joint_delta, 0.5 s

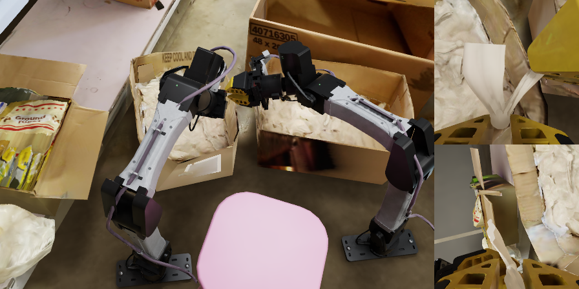R joints 35 100 88 -13 -40 78, 348 68 305, 19 93 -31, -14 -29 -95, 15. L joints -31 89 102 -70 1 -11, 316 115 297, 47 -29 -84, -38 -92 11, 11. Camera -310 177 1145, 51 -6 -86, -11 -99 0

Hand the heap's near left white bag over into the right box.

R500502499501501501485 L500500501500497497516
